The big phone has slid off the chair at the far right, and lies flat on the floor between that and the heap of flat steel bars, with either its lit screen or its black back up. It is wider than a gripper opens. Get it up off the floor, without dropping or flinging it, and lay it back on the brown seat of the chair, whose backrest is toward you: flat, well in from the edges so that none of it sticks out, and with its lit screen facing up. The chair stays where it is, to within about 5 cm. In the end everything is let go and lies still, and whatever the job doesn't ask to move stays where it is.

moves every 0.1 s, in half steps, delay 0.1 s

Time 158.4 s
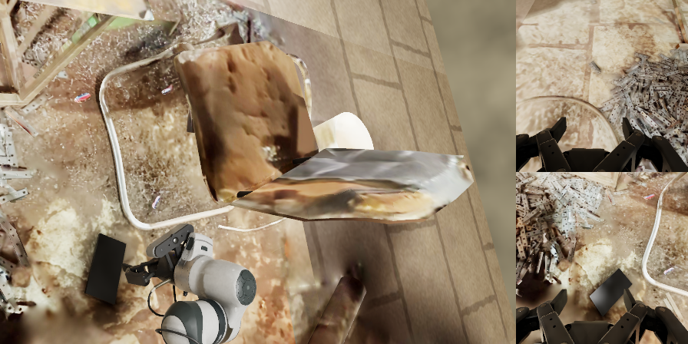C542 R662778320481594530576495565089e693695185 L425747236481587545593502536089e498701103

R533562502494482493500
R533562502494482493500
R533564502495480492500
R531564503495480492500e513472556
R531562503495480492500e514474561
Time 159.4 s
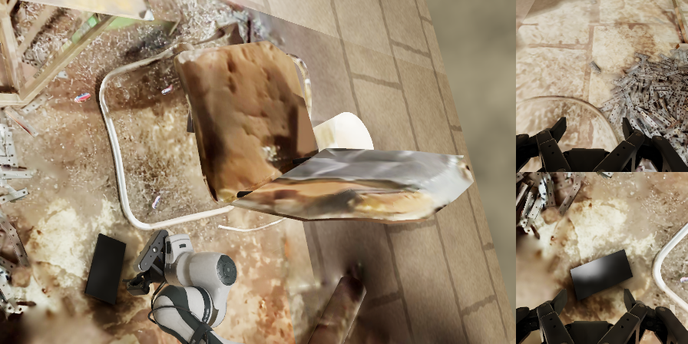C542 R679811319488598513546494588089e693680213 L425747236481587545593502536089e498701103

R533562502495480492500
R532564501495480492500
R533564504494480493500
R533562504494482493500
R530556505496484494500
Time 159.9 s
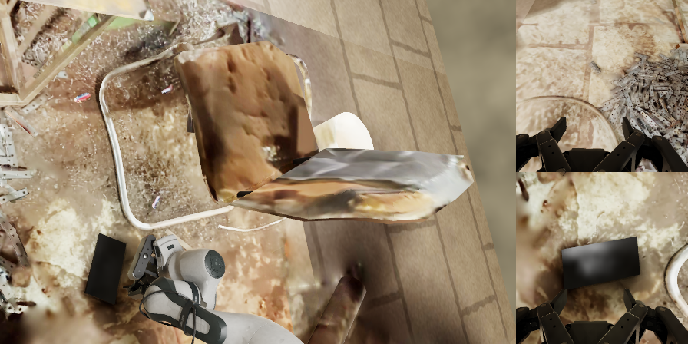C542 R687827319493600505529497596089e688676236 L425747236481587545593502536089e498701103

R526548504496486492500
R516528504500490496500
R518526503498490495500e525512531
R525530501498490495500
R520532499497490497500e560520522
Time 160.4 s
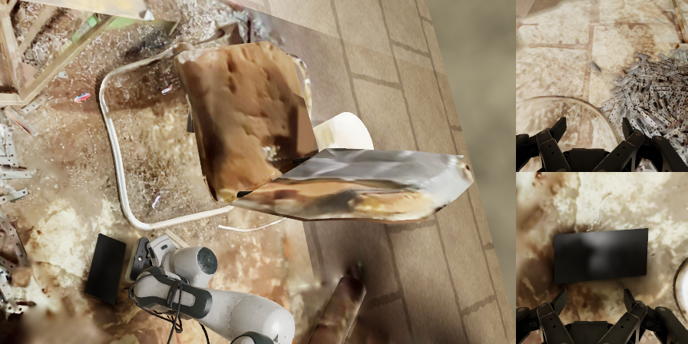C542 R692835319497600503519498598089e681676251 L425747236481587545593502536089e498701103

R513530499497492497500e554520520
R513520500
R507512503499496497500
R506512500
R506514502498496499500
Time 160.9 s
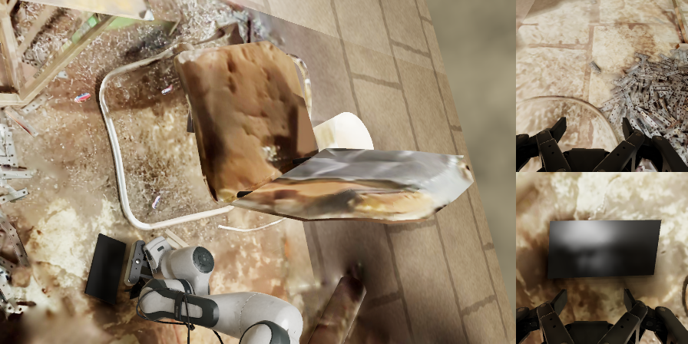C542 R694840319499600501514499599089e690680255 L425747236481587545593502536089e498701103

R510514502499496497500
R504510501
R499504502
hold
hold
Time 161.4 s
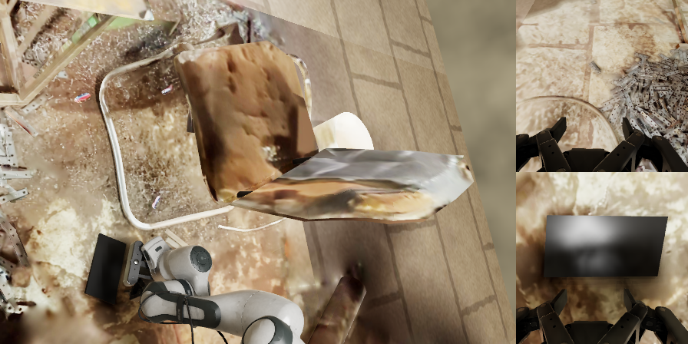C542 R696843319500600500512500599089e694681257 L425747236481587545593502536089e498701103

hold
R501498503e501500498
R500494506502500501500e500498496
R501490509504500501500e496496492
R501484513504500500500e493494489
R504478517507500498500e489492485
R503474520507500498500e485490482
R505472521507500498500e484490481
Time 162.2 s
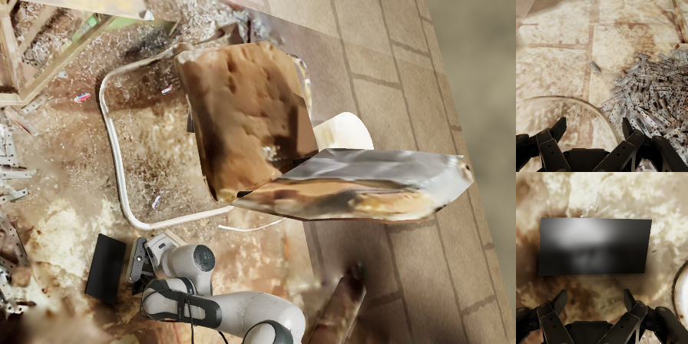C542 R696839323500600504512496599089e692680255 L425747236481587545593502536089e498701103

R507468522507500498500e482488480
R511466523507500498500e477488481
R512468519507498498500e475488482
R508470518506498496500e471488485
R511472515507500494500e468488488
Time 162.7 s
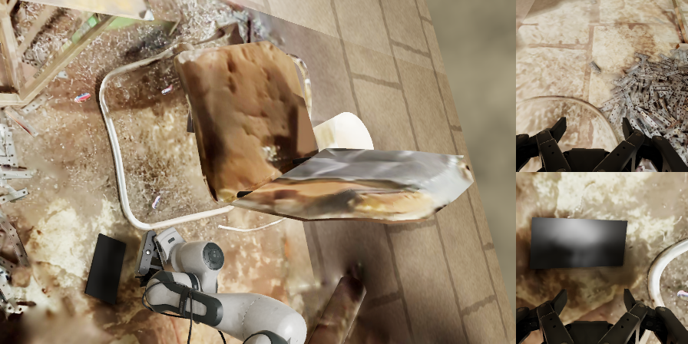C542 R698831329502599511512489599089e688678250 L425747236481587545593502536089e498701103

R512474513505500493500e465490491
R514480509504500495500e465492496
R511484504502498494500e463492501
R510492502e464494506
R510498497500500496500e466496511
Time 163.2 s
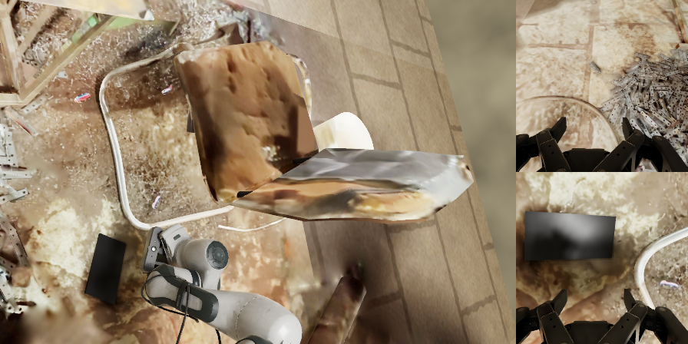C542 R701825332506599515510485598089e680676249 L425747236481587545593502536089e498701103

R508504496498500495500e468500516
R506512489495498496500e471500519
R503518486494498498500e474502522
R499522485494498500500e479504526
R498526482494500500500e486506527
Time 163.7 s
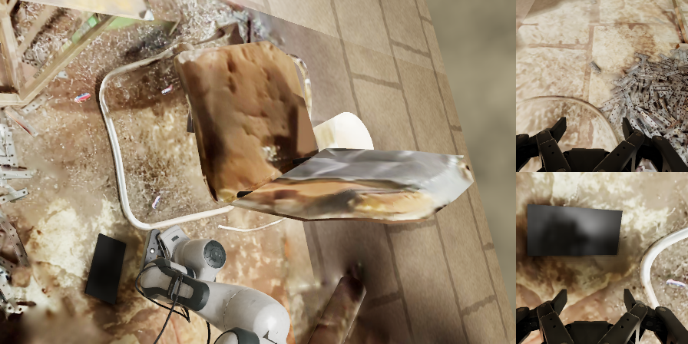C542 R703828330509599511509488599089e672676253 L425747236481587545593502536089e498701103

R496530482495500502500e492508527
R492530482495498502500e496508526
R489532479494500504500e498508527
R486532480494500504500e504508525
R485530482494500504500e506510524
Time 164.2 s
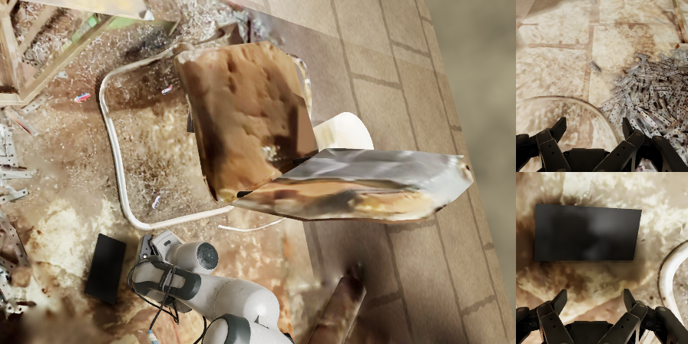C542 R701834325507600506510493599089e670677259 L425747236481587545593502536089e498701103

R485528484494500504500e507508522
R482524485495500507500e506508517
R484522485497500507500e509508516
R488518487e508506514
R488514491499500504500e507506511
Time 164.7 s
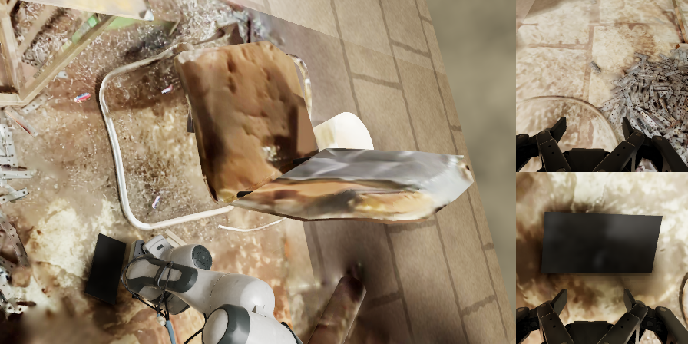C542 R697841320502600501510499599089e672679264 L425747236481587545593502536089e498701103

R489512494e505504508
R496506499e506504507
Re503502503
hold
hold
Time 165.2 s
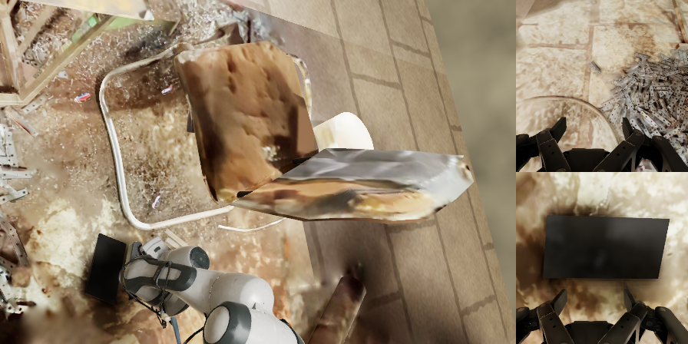C542 R695843319500600500510500599089e673680266 L425747236481587545593502536089e498701103

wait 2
R499506502
R497512501
R500514500
R502514501
R501512503
R499510502
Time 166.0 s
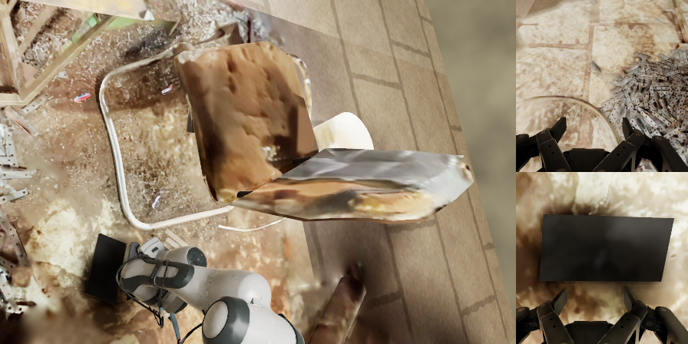C542 R695846319500600500510500599089e673681268 L425747236481587545593502536089e498701103

R500510500
R503506499
R502508501
R502508501
R500508500
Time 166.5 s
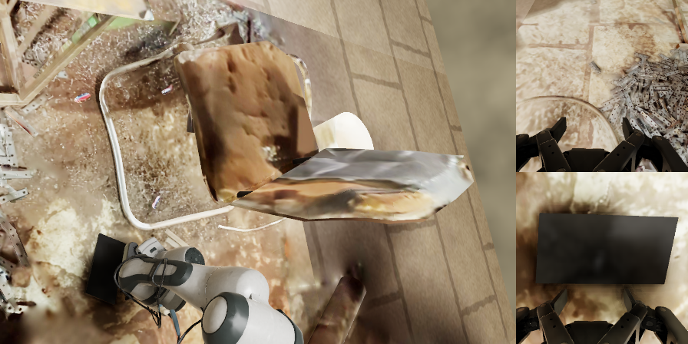C542 R695848319500600500510500599089e674682271 L425747236481587545593502536089e498701103

R502508501
R502508501
R502508501
R502510501
R500500500
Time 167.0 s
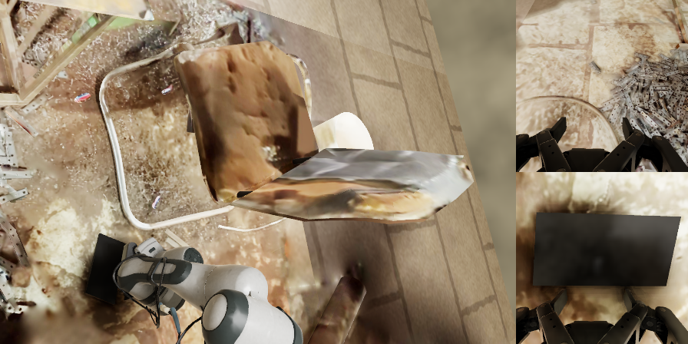C542 R694849319500600500510500599089e674683272 L425747236481587545593502536089e498701103

hold
R500498500
hold
hold
R501496498
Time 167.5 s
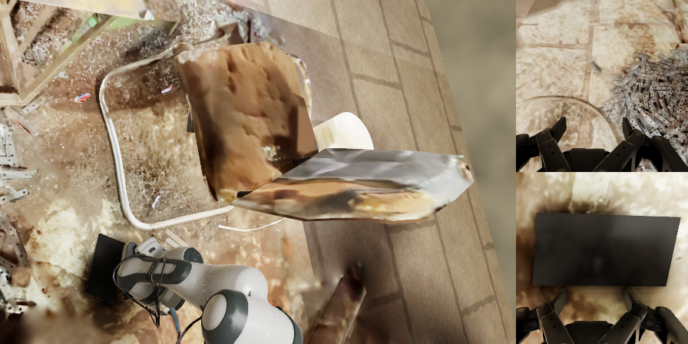C542 R694849319500600500510500600089e674683272 L425747236481587545593502536089e498701103

R503494497
R499496497
R494498498
R487500500
R487500501
R484500498500508500500
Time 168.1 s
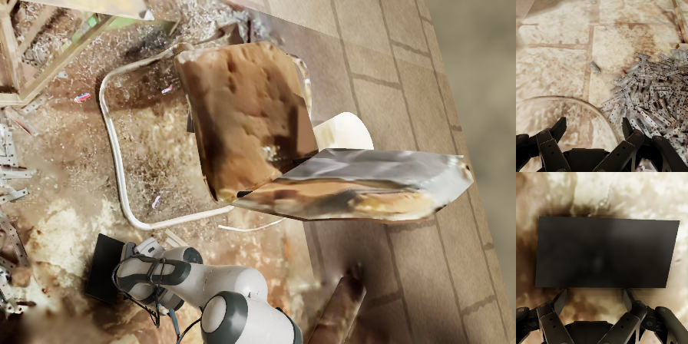C542 R693848319500600500510500600089e674683271 L425747236481587545593502536089e498701103

R481498495500516500500
R471498491500520500500
R466498494500522500500
R461500496500528500500
R456500497500532500500
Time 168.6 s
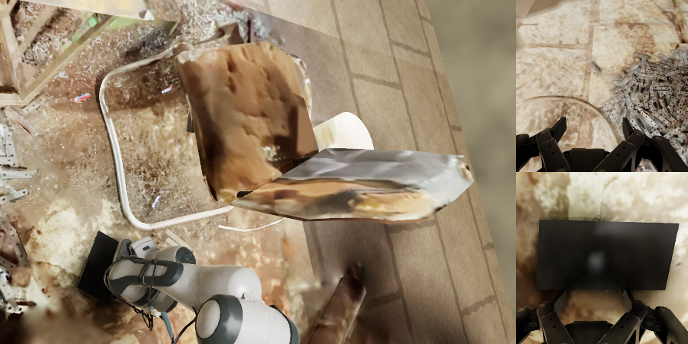C542 R687848318500600500527500596089e670682271 L425747236481587545593502536089e498701103

R451500499500534500500
R451498501500534500500
R451498505502534501500
R450498507500536500500
R453500512500536500500
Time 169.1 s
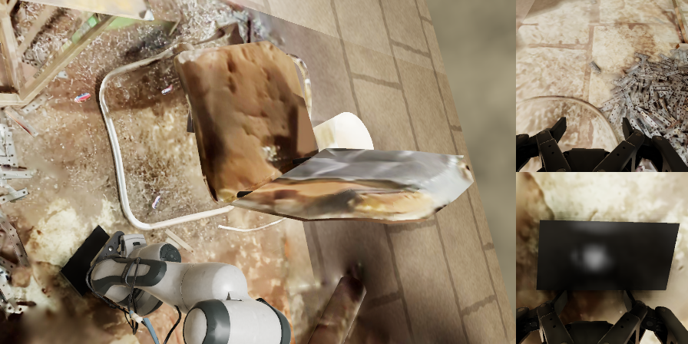C542 R674848318500600500556500583089e663682270 L425747236481587545593502536089e498701103

R451500516500536500500
R456502522500536500500
R457502522500534500500
R456502526500534500500
R460502528500536500500
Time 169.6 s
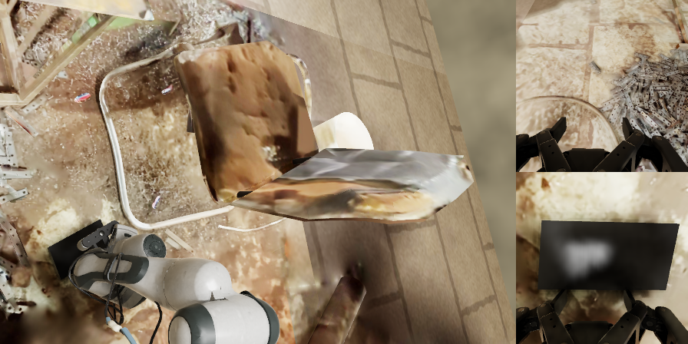C542 R662848323500600500580500560089e656683271 L425747236481587545593502536089e498701103

R463504531498536499500
R467502532498534499500
R479502522500520500500
R485502518501516498500
R489502517501520498500
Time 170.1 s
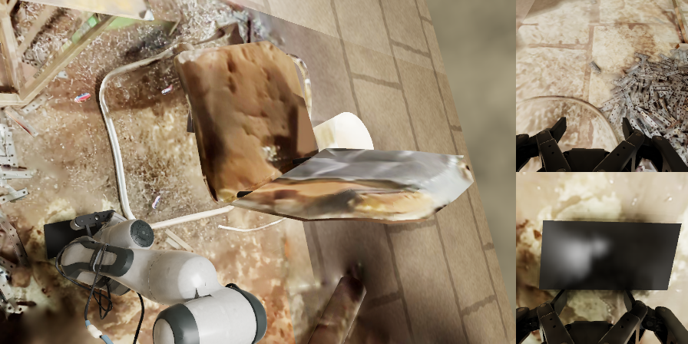C542 R654848330500600500593500536089e650684272 L425747236481587545593502536089e498701103

R483502523500518500500
R485502518500514500500
R496502509500508500500
R495502509500506500500
R494502511500510500500
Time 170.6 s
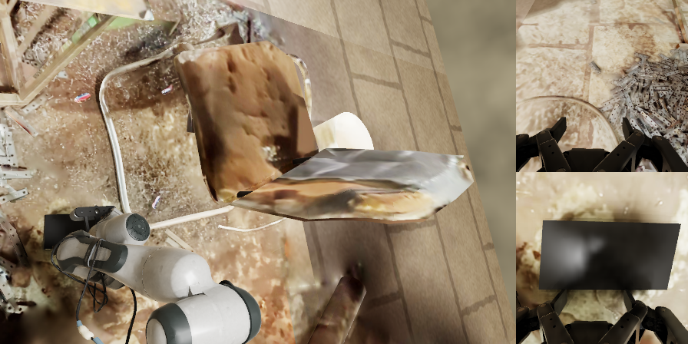C542 R651848333500600500597500524089e647686273 L425747236481587545593502536089e498701103

R493502514500512500500
R493502514500510500500
R493502512500508500500
R497502507
R499502502
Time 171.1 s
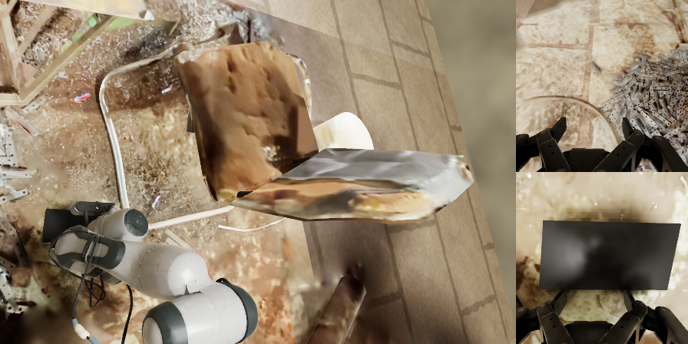C542 R649848336500600500599500516089e646686274 L425747236481587545593502536089e498701103

hold
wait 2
R506502500
R511502500
R507502509
R501500515
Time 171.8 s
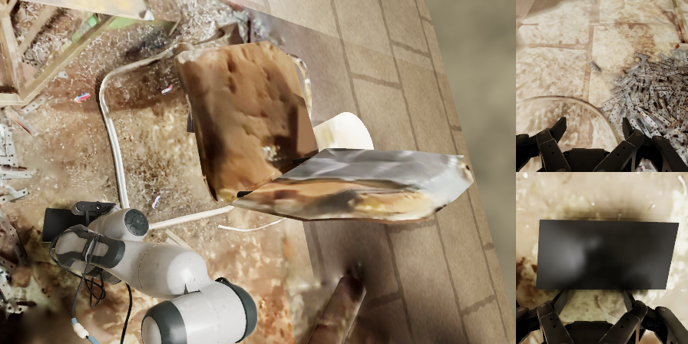C542 R650848336500600500599500516089e645687274 L425747236481587545593502536089e498701103

R491500524498506499500
R488500527498514499500
R482500536500524500500
R483502541500530500500
R484502543500532500500
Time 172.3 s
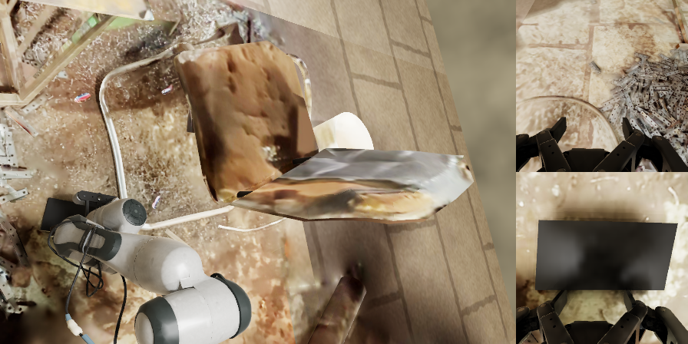C542 R647848343500600500600500503089e643689276 L425747236481587545593502536089e498701103

R484500548498534499500
R488500549500536500500
R492500550500534500500
R497502548500534500500
R497502548498534499500
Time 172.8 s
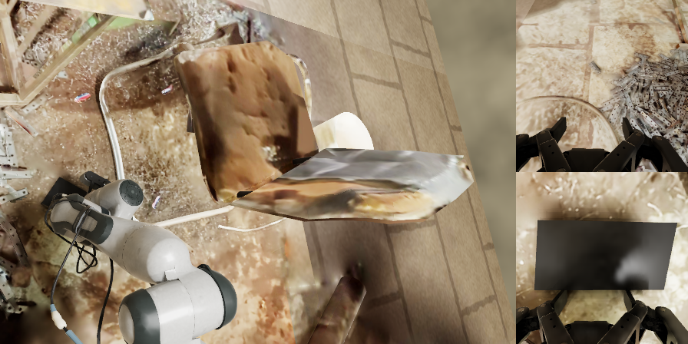C542 R644848355500600501596500471089e638694280 L425747236481587545593502536089e498701103

R501500549498534499500
R503500550500536500500
R507500545500532500500
R507500539500528500500
R509502533498524499500
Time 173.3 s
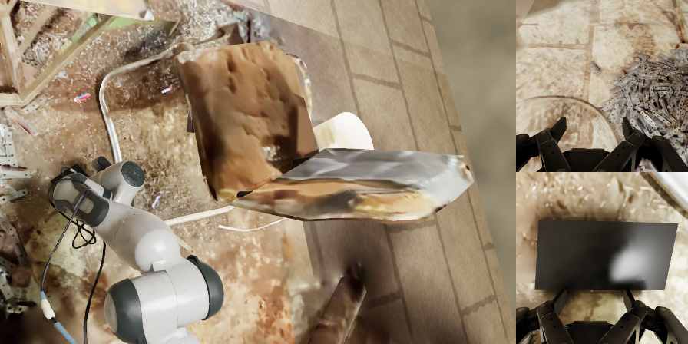C542 R645848367500600500582500443089e634699284 L425747236481587545593502536089e498701103

R510502531500522500500
R511502532500524500500
R513500533500526500500
R511500538497530501500
R508500546497534501500
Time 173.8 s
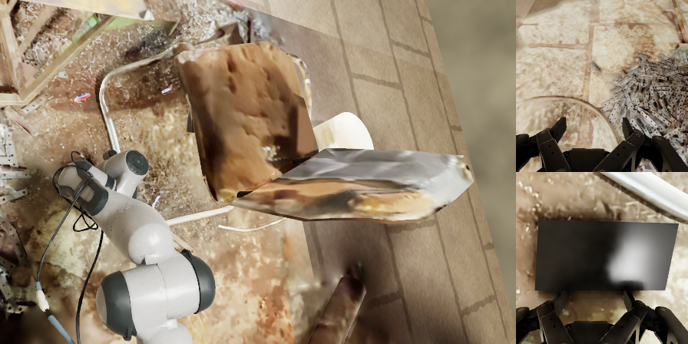C542 R647848374500600501568500427089e632703287 L425747236481587545593502536089e498701103

R510502547500532500500
R511502540500528500500
R507502526500520500500
R509500522498516499500
R510500519498516499500
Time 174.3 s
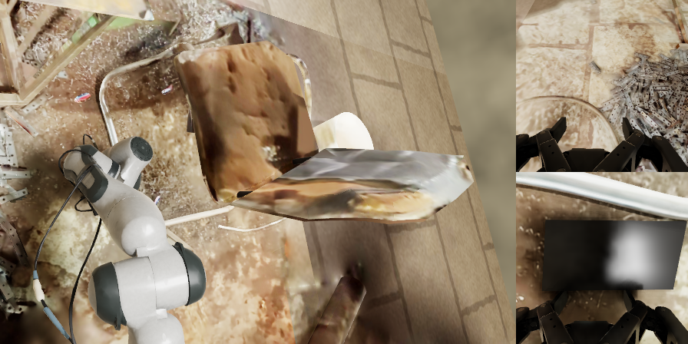C542 R649848385500600500546500411089e631710292 L425747236481587545593502536089e498701103

R509502516500514500500
R507500515500512500500
R508500514500510500500
R508500514499510502500
R510502512499512502500
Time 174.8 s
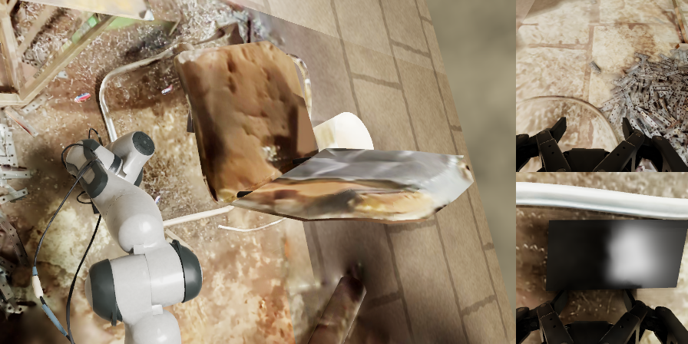C542 R650848388501600500536500407089e631712294 L425747236481587545593502536089e498701103

R507502509498508499500
R504502506
hold
hold
R503500497
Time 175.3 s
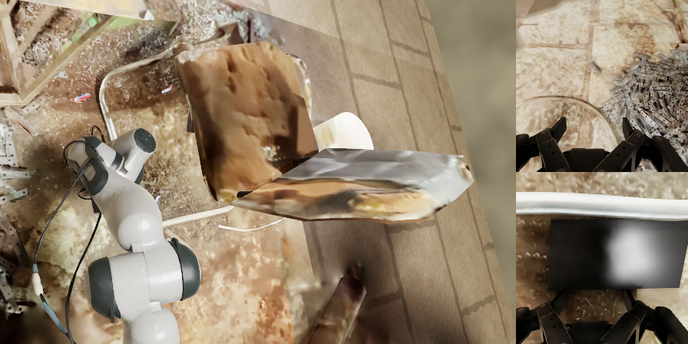C542 R651848390501600500532500405089e631714295 L425747236481587545593502536089e498701103

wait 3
R504500500500502500500
R508500501
R513500505
R517500506
R509502504501494503500
R507504503506488502500
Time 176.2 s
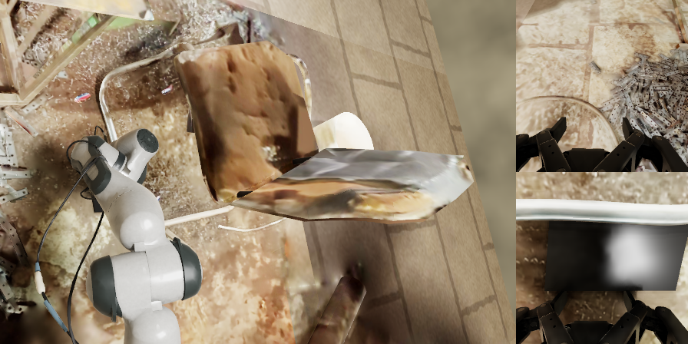C542 R653848390500600499531499405089e632714295 L425747236481587545593502536089e498701103

R514504503506486500500
R518504503505486498500
R526502505501488498500
R530500505501490498500
R532500506501494496500
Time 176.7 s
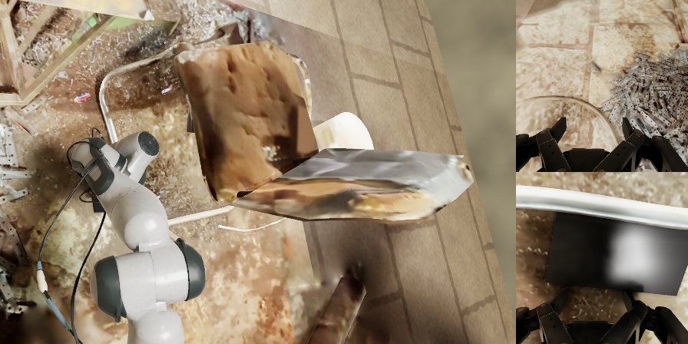C542 R652848390497600500540501409089e633712295 L425747236481587545593502536089e498701103

R529500507502496494500
R526502505503498493500
R524500505504498495500
R522500504504498495500
R522500504
